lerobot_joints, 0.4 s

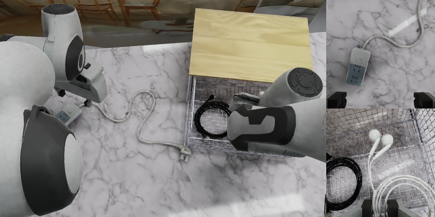R joints 11 4 -16 -154 9 168 55, 442 -266 145, 17 0 -99, -37 -93 -6, 16. L joints 3 24 -2 -114 8 122 70, 549 254 156, -26 10 -96, -48 -88 4, 75. Camera 87 40 960, 45 -4 -89, -9 -100 0
{"right_j1.pos": 11.3, "right_j2.pos": 4.3, "right_j3.pos": -15.9, "right_j4.pos": -154.4, "right_j5.pos": 8.6, "right_j6.pos": 168.1, "right_j7.pos": 54.6, "right_grip.pos": 21, "left_j1.pos": 3.0, "left_j2.pos": 23.5, "left_j3.pos": -1.8, "left_j4.pos": -114.4, "left_j5.pos": 8.4, "left_j6.pos": 122.3, "left_j7.pos": 70.1, "left_grip.pos": 96}

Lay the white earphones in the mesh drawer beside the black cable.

{"right_j1.pos": 0.0, "right_j2.pos": 18.1, "right_j3.pos": -2.0, "right_j4.pos": -150.0, "right_j5.pos": 22.0, "right_j6.pos": 181.3, "right_j7.pos": 46.0, "right_grip.pos": 0, "left_j1.pos": 4.6, "left_j2.pos": 28.0, "left_j3.pos": -0.8, "left_j4.pos": -113.8, "left_j5.pos": 14.0, "left_j6.pos": 129.3, "left_j7.pos": 78.9, "left_grip.pos": 98}
